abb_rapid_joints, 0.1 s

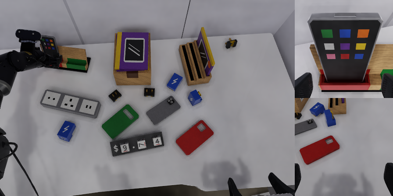R joints 1 -3 -27 0 64 0, 102 -300 178, 85 5 -52, 4 -100 -3, 100. L joints 2 125 -105 -15 37 22, 579 292 73, 59 -14 -79, -22 -97 0, 81. Camera 100 -34 799, 37 -3 -93, -7 -100 0
T_ROB_R: MoveAbsJ [1.4,-2.5,-27.5,-0.1,63.7,0.5], vmax, fine, tool0;
T_ROB_R: g_MoveTo 99.6;
T_ROB_L: MoveAbsJ [1.5,125.2,-105.0,-14.7,37.5,21.9], vmax, fine, tool0;
T_ROB_L: g_MoveTo 80.5;

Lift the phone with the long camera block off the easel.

T_ROB_L: MoveAbsJ [1.2,126.7,-106.2,-13.6,36.4,20.6], vmax, fine, tool0;
